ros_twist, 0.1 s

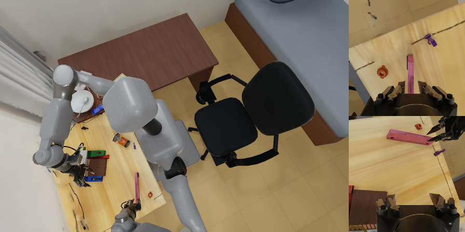R 431 57 180, -6 45 -89, 29 86 42, 72. L 275 263 50, -8 -24 -97, 95 -32 0, 27. Camera -7 210 1188, -13 -28 -95, -90 43 0

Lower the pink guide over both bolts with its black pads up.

right_twist: {linear: {x: 0.000, y: 0.000, z: 0.000}, angular: {x: 0.00, y: 0.00, z: 0.00}}
right_gripper: {position: 0.072}
left_twist: {linear: {x: 0.000, y: -0.012, z: -0.080}, angular: {x: 0.04, y: -0.01, z: 0.00}}
left_gripper: {position: 0.029}
